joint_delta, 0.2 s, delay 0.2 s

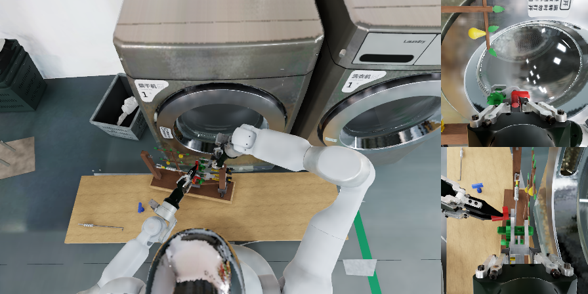R joints 59 65 -106 91 88 -25 -29, 515 13 449, 10 47 -88, 98 -19 1, 30. L joints 71 -49 -6 -117 -121 -4 5, 489 73 474, 85 -52 1, 1 3 100, 13. Camera 41 -41 1491, 47 1 -88, -3 -100 -2

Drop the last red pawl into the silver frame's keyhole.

R498501501503501503495470 L513515493493488511503487
